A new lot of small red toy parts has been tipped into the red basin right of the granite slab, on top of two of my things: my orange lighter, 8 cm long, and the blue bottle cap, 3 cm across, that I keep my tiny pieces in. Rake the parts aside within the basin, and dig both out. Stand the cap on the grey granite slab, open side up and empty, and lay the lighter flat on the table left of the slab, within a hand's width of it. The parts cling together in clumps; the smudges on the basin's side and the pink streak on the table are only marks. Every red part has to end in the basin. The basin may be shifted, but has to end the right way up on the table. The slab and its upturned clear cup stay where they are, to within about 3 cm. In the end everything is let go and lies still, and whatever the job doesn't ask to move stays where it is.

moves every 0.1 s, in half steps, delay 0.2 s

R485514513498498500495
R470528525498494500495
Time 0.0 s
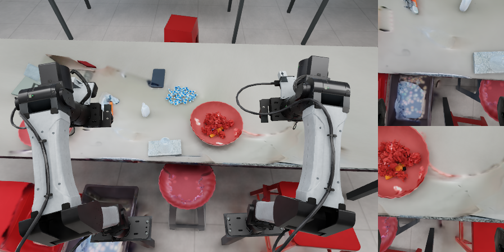C556 R573633350500589546600498504098 L426635347498589546600501503098

R455544538496492500490
R450552548496494500490
R450552554498496500490
R467534541500500500490
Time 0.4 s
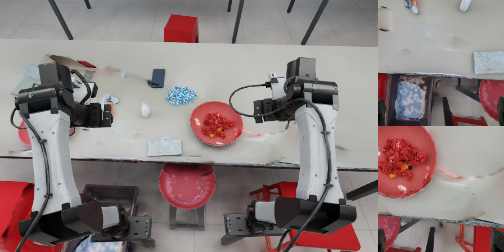C556 R566639354496590543599499510085 L426635347498589546600501503098

R469534541502500500490
R464536545502498500490
R450548550500494500490
R462540543498498500490
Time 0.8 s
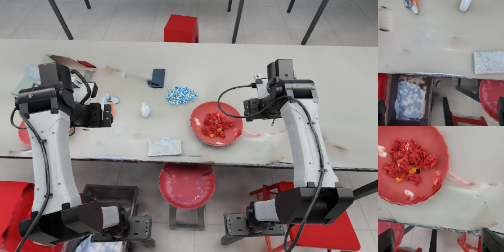C556 R560645360495590542599499514071 L426635347498589546600501503098

R462540543498498502490
R460540546500498500490
R450548550498494500490
R459544540498496500490
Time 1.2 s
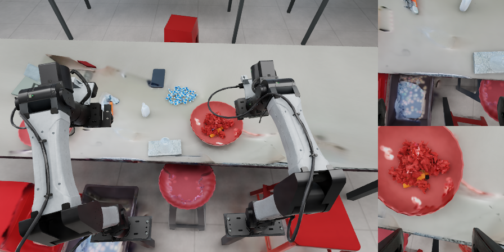C556 R552652367493591541598500518055 L426635347498589546600501503098

R463542539498498500490
R465536535500498500490
R463534535500498500490
R467534533500498500490
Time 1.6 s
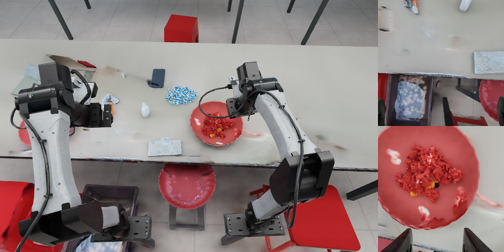C556 R545659373491592538597500522040 L426635347498589546600501503098

R476526526500498500490
R482520522500500500490
R483516517500500500490
R483514515498500500490
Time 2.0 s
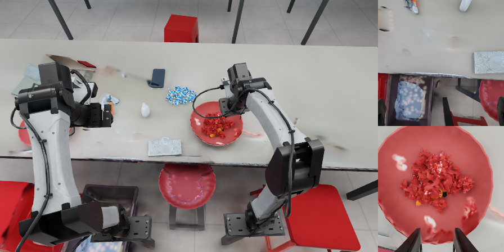C556 R541664377490592538597501525025 L426635347498589546600501503098

R485514515498500500490
R485510515500500500492
R485506517502500500494
R485504517502500500495
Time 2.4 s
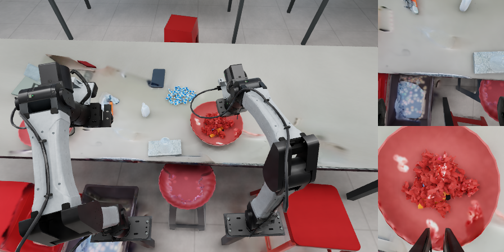C556 R539667378490593536597501526010 L426635347498589546600501503098

R489500515502500500495
R493498513
R495494510
R495490510
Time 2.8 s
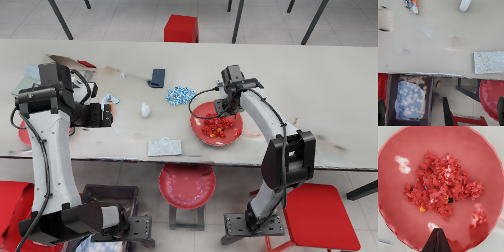C556 R538669379489593535596501527000 L426635347498589546600501503098

R495492508
R497494508502502500505
hold
hold
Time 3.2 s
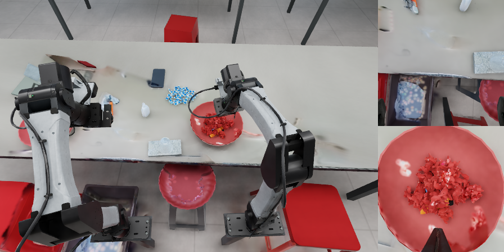C556 R537667380489592537596501527000 L426635347498589546600501503098

hold
hold
hold
R498520500492496499500
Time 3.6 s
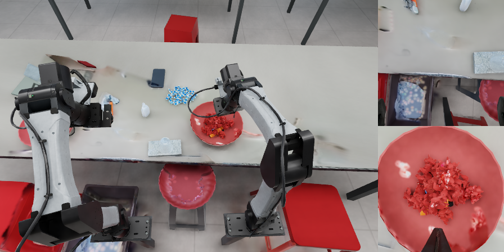C556 R537668381490592537597501526000 L426635347498589546600501503098

R496542500486492495500
R496572500475488492500
R496590496467484491500
R496578494471484490500
R495574492471484492500
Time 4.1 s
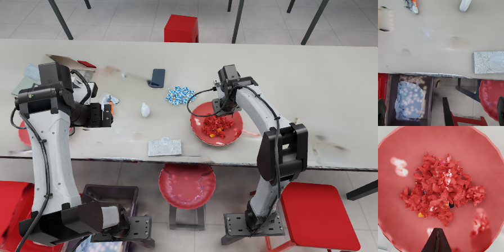C556 R537676383492596528596500528000 L426635347498589546600501503098

R495574490471482492500
R495560492475484492500
R495562488473484492500
R495558484473484494500
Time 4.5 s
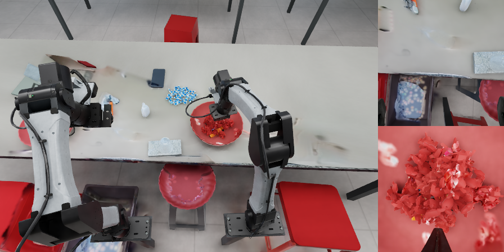C556 R536688384495599515594500533000 L426635347498589546600501503098

R510542495480486496500
R524534502484490497500
R523524510488492499500
R518516521492494499500
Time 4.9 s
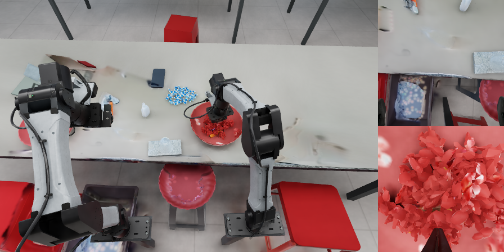C556 R535696386497600508592500538000 L426635347498589546600501503098

R497518516492496501500
R478522506490496499500
R464524481490496499500
R453522462490498499500
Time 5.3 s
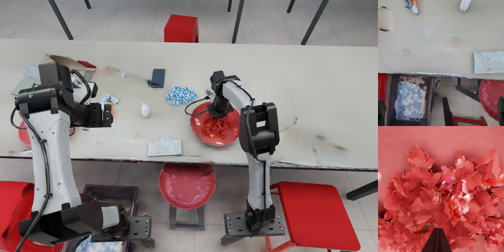C556 R536697392497600508592500539000 L426635347498589546600501503098

R459522439490498501500
R474524424490500501500
R505524421490502503500
R526528424486500503500
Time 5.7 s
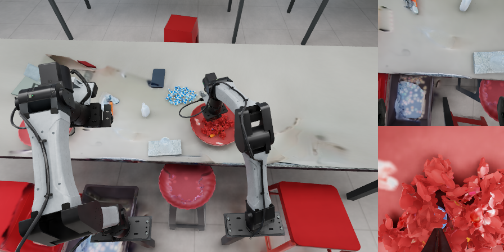C556 R530698389498599510592498540000 L426635347498589546600501503098

R549534444484500501500
R567538464482498502500
R570540496482498500500
R562540519482496500500
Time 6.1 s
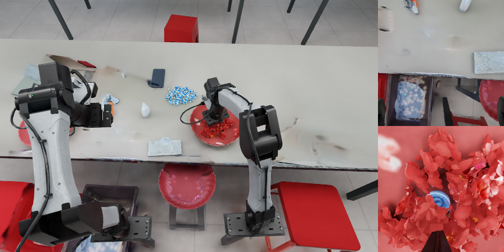C556 R533698385497599512592498539000 L426635347498589546600501503098

R521534536486494499500
R495530535486492499500
R463518513488494501500
R442510497490494501500
